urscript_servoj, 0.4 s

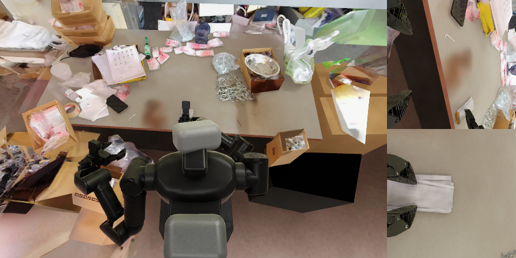R joints -37 -7 55 -90 -85 32 -80, 501 52 25, 59 -1 -81, -4 -100 -1, 37. L joints 33 8 60 -140 2 45 -77, 268 436 142, 75 -34 -58, -40 -92 2, 92. Camera -192 -2 1231, 46 1 -89, -1 -100 -1
servoj([-0.6485, -0.1204, 0.9586, -1.5763, -1.4795, 0.5565, -1.3948]) # right
rq_move(153) # right
servoj([0.5725, 0.1321, 1.0421, -2.4430, 0.0264, 0.7861, -1.3474]) # left
rq_move(0) # left

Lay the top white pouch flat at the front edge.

servoj([-0.6580, -0.1278, 0.9597, -1.5834, -1.4909, 0.5809, -1.3919]) # right
rq_move(61) # right
